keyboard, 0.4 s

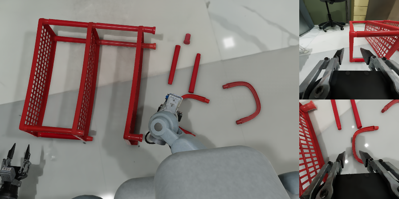R 89 1350 303, 15 91 37, 92 1 -40, 45. L -475 1279 146, 9 24 97, 100 -1 -9, 51. Camera 1432, 0 97 25, 100 0 0

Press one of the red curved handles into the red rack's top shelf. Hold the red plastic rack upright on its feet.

R> d12 f27 w8 q1 x12 L> d3 f9 w40 x11
